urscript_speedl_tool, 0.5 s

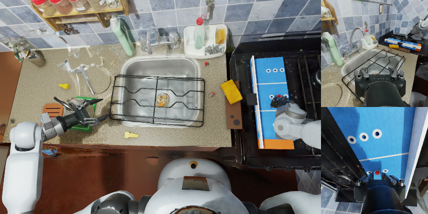R 410 936 289, 25 76 59, -95 10 28, 24. L -356 759 227, 74 47 48, 55 0 -84, 76. Camera 1363, -15 95 27, 99 16 0

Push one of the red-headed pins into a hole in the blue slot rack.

speedl(in_tool([-0.010, 0.000, -0.027, 0.01, 0.02, 0.00]), a=5) # right
rq_move(188) # right
speedl(in_tool([0.000, 0.000, 0.000, 0.00, 0.00, 0.00]), a=5) # left
rq_move(62) # left
